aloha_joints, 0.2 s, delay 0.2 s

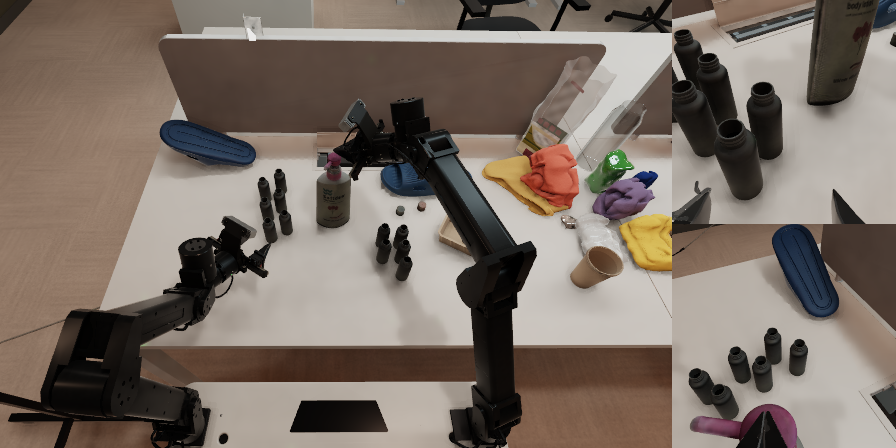R joints 20 126 132 -40 -40 -25, 513 3 278, 36 82 -44, 91 -41 0, 0. L joints -3 84 28 34 26 12, 382 192 107, 78 -52 -35, -55 -84 1, 54. Camera -85 21 863, 57 -2 -82, 0 -100 2
[-0.061, 1.465, 0.493, 0.598, 0.449, 0.207, 0.62, 0.351, 2.193, 2.312, -0.702, -0.701, -0.434, 0.00]

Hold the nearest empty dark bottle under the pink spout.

[0.000, 1.506, 0.543, 0.571, 0.512, 0.239, 0.62, 0.351, 2.193, 2.312, -0.702, -0.701, -0.434, 0.00]
